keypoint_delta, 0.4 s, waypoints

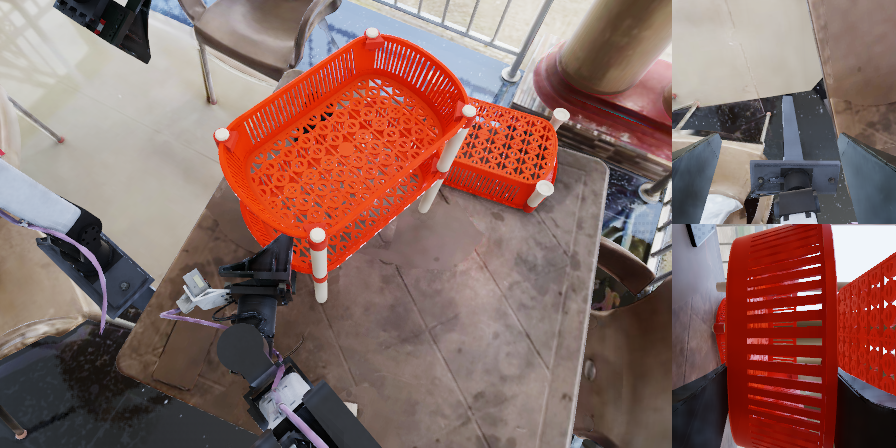R -78 626 261, 3 -3 100, 1 -100 -3, 63. L -315 461 525, 29 89 35, 79 -2 -61, 87. Camera 776, 0 90 43, 100 0 0

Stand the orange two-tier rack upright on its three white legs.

R499527500498487497495534504 L500500500
